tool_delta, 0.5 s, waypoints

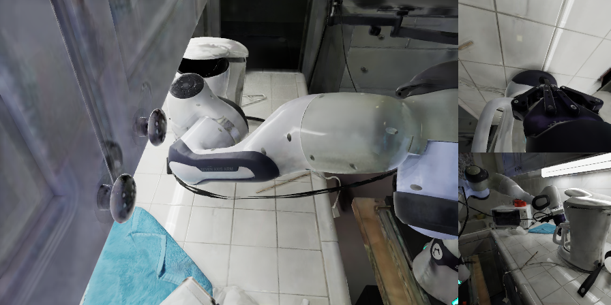R -99 630 678, -4 93 37, -99 0 -11, 0. Camera 681, 0 66 75, 100 0 0

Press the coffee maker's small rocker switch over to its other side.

R509502460500499499545
